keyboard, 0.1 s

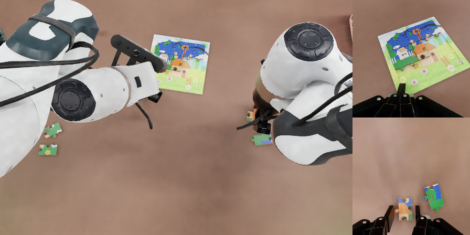R 203 841 301, 0 100 4, -18 4 -98, 38. L -61 846 390, 28 83 49, 84 4 -55, 0. Camera 866, 1 94 33, 100 -1 0

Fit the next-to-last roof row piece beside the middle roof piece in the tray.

-
